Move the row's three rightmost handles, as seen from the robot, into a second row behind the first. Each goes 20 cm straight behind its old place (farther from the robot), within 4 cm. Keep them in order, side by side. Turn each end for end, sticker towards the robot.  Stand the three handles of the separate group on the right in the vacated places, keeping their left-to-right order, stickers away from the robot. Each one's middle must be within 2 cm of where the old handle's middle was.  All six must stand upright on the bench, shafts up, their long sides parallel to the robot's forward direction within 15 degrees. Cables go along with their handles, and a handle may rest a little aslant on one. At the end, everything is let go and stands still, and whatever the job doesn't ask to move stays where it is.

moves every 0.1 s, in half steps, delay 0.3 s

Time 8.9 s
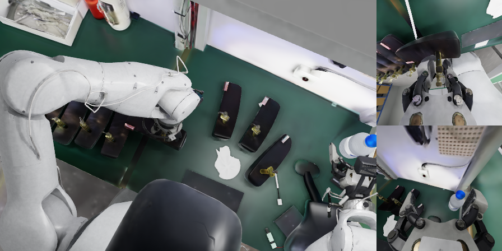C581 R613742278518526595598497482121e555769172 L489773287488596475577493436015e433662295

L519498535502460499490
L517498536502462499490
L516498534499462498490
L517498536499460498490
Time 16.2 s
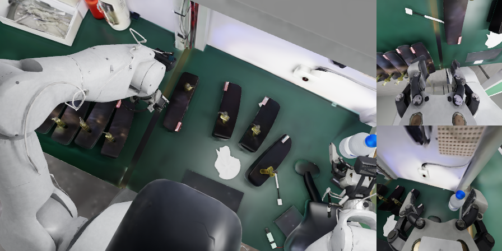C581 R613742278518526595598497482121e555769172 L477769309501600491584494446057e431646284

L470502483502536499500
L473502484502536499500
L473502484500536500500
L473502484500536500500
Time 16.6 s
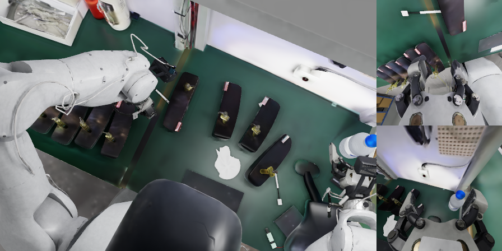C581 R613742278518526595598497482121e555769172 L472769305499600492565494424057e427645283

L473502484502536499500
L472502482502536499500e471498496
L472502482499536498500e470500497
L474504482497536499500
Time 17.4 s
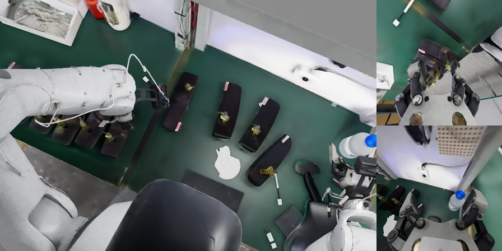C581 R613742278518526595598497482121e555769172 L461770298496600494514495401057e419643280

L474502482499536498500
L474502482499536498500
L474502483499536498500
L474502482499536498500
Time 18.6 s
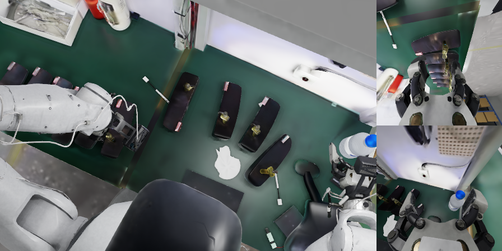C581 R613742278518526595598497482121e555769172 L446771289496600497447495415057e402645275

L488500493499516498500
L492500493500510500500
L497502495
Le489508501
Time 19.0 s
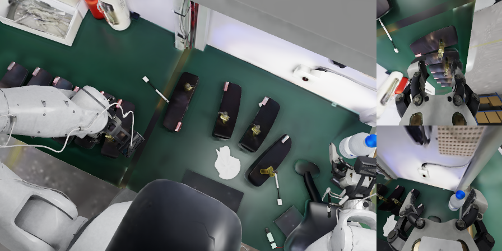C581 R613742278518526595598497482121e555769172 L444772288496600498437496422057e400645274

Le489508501
hold
hold
hold
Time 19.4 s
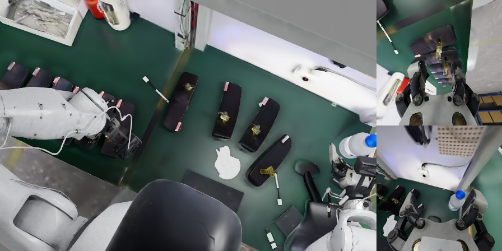C581 R613742278518526595598497482121e555769172 L444772288496600498436496423057e398646274

L501518497
L502538495
L503548492
L503544492
L504536494
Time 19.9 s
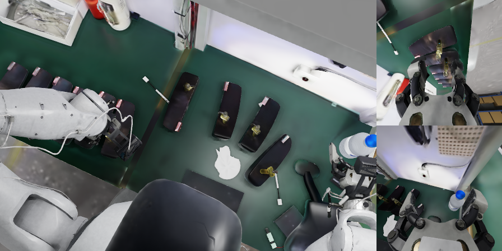C581 R613742278518526595598497482121e555769172 L444775287496600499436496423057e399648277

L503526496e499526521
L502522499e497522517
L504520498
L502516499
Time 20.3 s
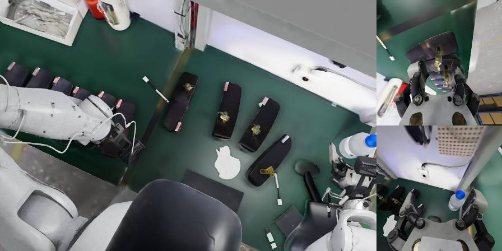C581 R613742278518526595598497482121e555769172 L444782285496600498436496423057e401653282

L500514500
L501514502
L501514502
L501512502
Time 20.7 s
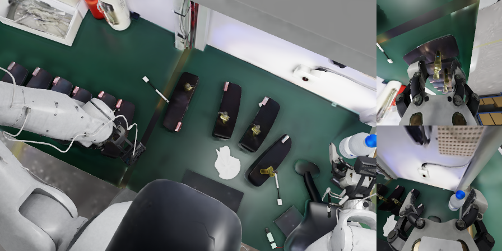C581 R613742278518526595598497482121e555769172 L445786284496600498436496423057e402657285

L501508502500500500460
L500502504500500500460
L500500504500500500460
L500500504500500500474
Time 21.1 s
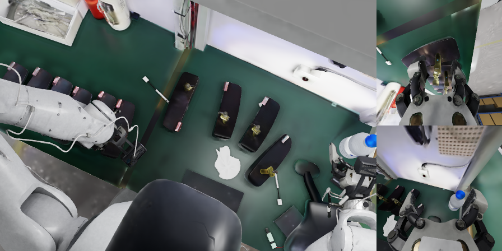C581 R613742278518526595598497482121e555769172 L445788284496600497436495423045e403658287

L501500502500500500486
L500500504502500499486
L501500502500500500486
hold
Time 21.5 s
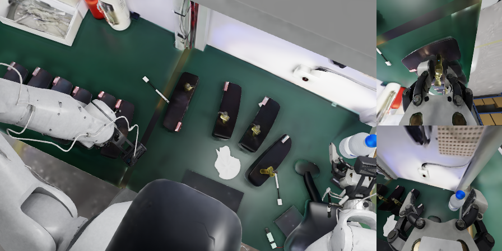C581 R613742278518526595598497482121e555769172 L445788284496600497436495423015e403658287

hold
hold
hold
L500480500
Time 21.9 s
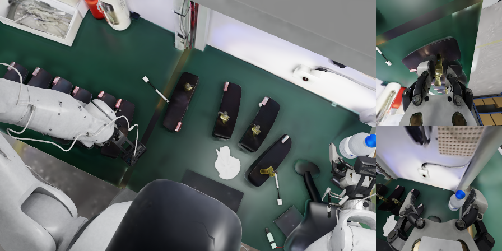C581 R613742278518526595598497482121e555769172 L445788285496600497436495423015e402657286

L500460500
L506436508502490499490
L509418514502480499490
L514440529504472498490e477474462
L515470535504466498490e491492486
L516490534502464499490
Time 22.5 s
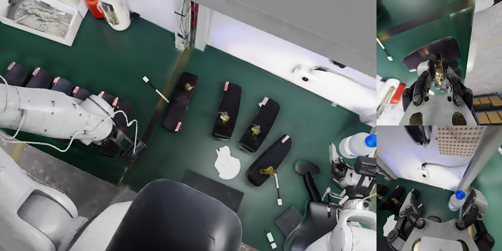C581 R613742278518526595598497482121e555769172 L445779285495600496440494420015e400653282

L516496534502464499490
L514498533503464501490
L513500532503462501490
L513500532502462499490e506510513
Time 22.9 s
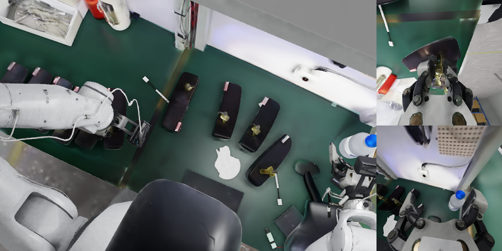C581 R613742278518526595598497482121e555769172 L449773291497600495465495406015e400650279

L513500532500464500490e504512513
L515500532500464500490
L515500532500462500490
L515500531501462502490
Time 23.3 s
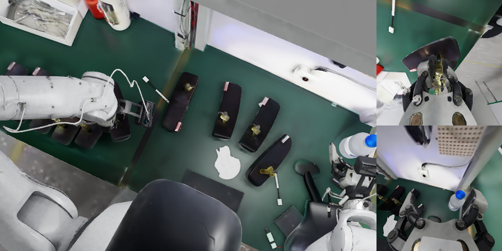C581 R613742278518526595598497482121e555769172 L452773298498600495493495400015e403650281

L513500532503464501490
L513500532502464499490e502514513
L513500532500462500490
L517500532500462500490
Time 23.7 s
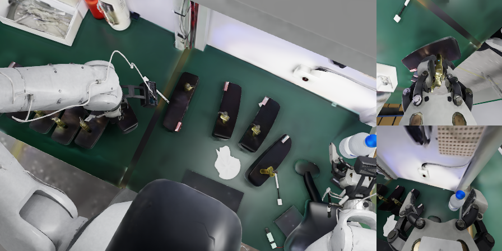C581 R613742278518526595598497482121e555769172 L455773303499600495518495402015e405652283

L515498532501464502490
L515498531500464500490
L515500531502462499490
L513500532503462501490
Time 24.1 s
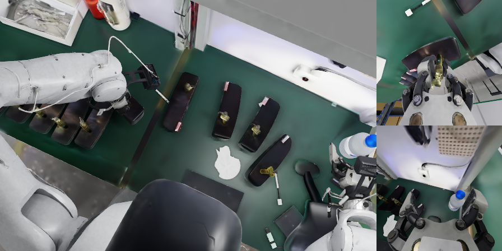C581 R613742278518526595598497482121e555769172 L459773310501600495544495411015e406654285

L515500531500464500490
L515500531500464500490e502520513
L513500532501462502490e500520513
L516500528500462500490
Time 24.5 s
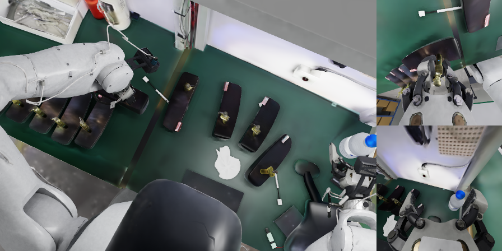C581 R613742278518526595598497482121e555769172 L462773317502600495570495429015e408656288

L515500531500464500490
L515500531502462499490
L515498532502462499490
L516498530500464500490
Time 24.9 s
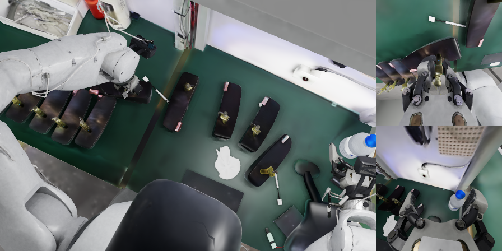C581 R613742278518526595598497482121e555769172 L465773324503600496587496451015e410659291

L515500532500464500490
L515500531502462499490
L515500531502462499490
L516498530500464500490
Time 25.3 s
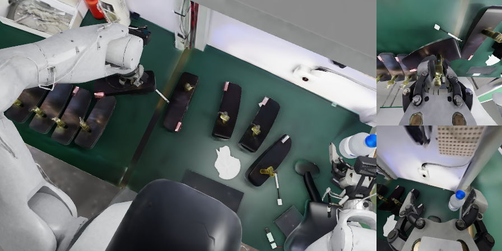C581 R613742278518526595598497482121e555769172 L467772330504600497597495477015e412662293

L515500531500464500490
L515500531500462500490
L515500531500462500490
L515502531502464499490
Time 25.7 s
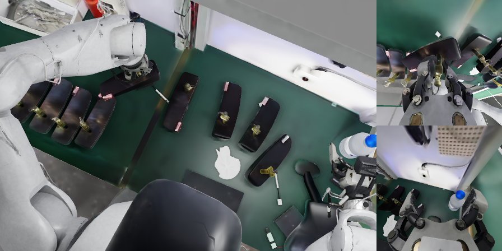C581 R613742278518526595598497482121e555769172 L470772336505600498600495505015e414665295

L515504531502462499490e534500506
L514518529500462500490e545500507
L508526536502464504490
L505538529501470502490
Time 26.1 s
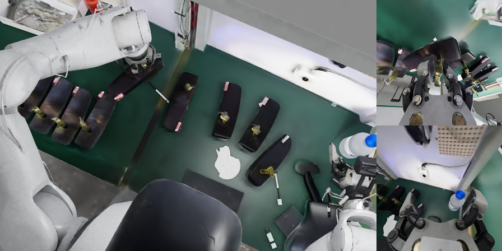C581 R613742278518526595598497482121e555769172 L473773342506600499594494534015e417669297

L507540519501478502490
L505534511498482501490e542506504
L504526509498488501490e545496501
L496518515502492504490
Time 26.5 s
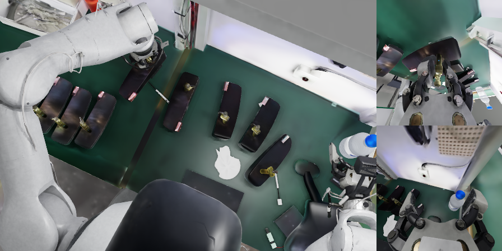C581 R613742278518526595598497482121e555769172 L474779347505600501585495552015e424671299

L499516512503492501490
L501516506500492500490
L503512505500494500490e532494498
L503512505501494502490e538490495
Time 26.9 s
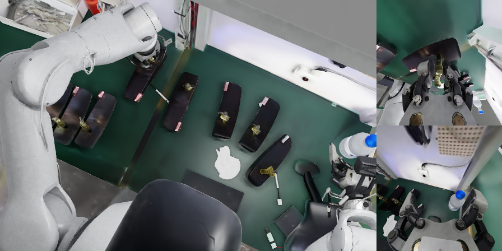C581 R613742278518526595598497482121e555769172 L475784349505600501580495560015e431672300

L495510509502494504490
L496508511
L500506504
Le510496498
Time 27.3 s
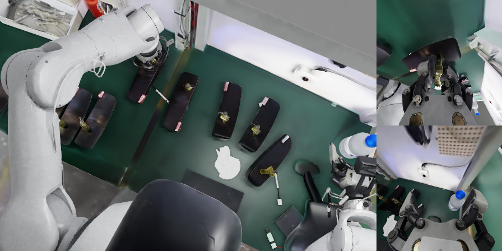C581 R613742278518526595598497482121e555769172 L476787350504600501577496564015e435673300

Le510494498
L497496504
L499496503
hold
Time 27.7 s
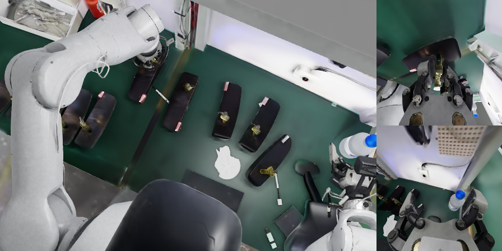C581 R613742278518526595598497482121e555769172 L476788350504600501577496564015e436673300

hold
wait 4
L500500500500498500540
L500500500500498500540
L498502501500500500535
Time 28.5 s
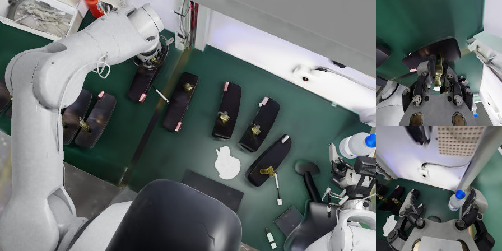C581 R613742278518526595598497482121e555769172 L476788351504600502577496564015e436673300

L498502501500500500516
L499502498500500500505
hold
hold
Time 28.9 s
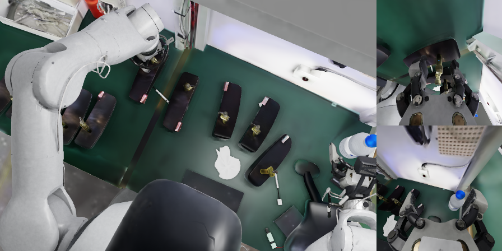C581 R613742278518526595598497482121e555769172 L476787351505600502576495565056e436673300

hold
L498482501
L498462501
L497426499
L495404494e496428469
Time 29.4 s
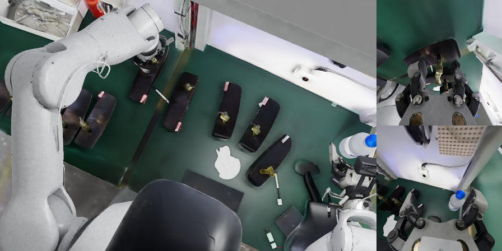C581 R613742278518526595598497482121e555769172 L476787350504600502576496565057e436671299

L482418484e494426465
L467442473501498502500
L458474458
L454490455499498503500
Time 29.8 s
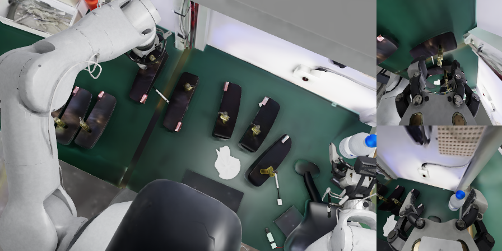C581 R613742278518526595598497482121e555769172 L474771349505600502576495565057e433662295

L454500449e489462472
L454500451499498503500e495462471
L450500451498496505500
L453502452
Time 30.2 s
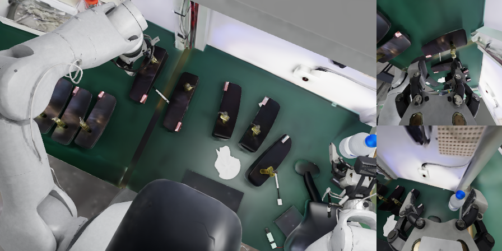C581 R613742278518526595598497482121e555769172 L466768341504600501575496566057e428653290

L453502452498498501500
L453502452496498502500
L454502451e482476476
L454502451499498503500e483476473
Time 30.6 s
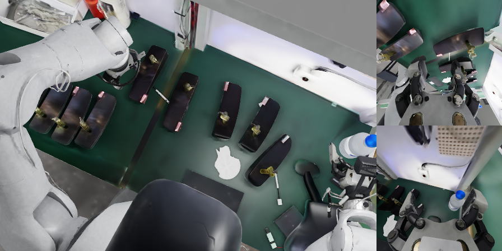C581 R613742278518526595598497482121e555769172 L455769330502600500574499568057e424647285

L452500450497496504500
L453502452
L453502452499498503500
L454502451
